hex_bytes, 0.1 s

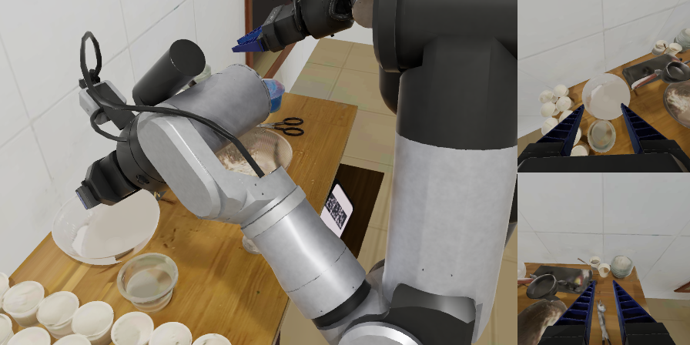R -39 445 918, -88 40 25, 27 -1 96, 34. L -203 458 507, -56 67 48, 68 5 73, 73. Camera 636, 0 65 76, 100 0 0

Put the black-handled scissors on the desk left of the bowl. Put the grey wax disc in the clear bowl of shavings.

7828057DF80A78C7EFAEC77A8897F57A57C488F4D9
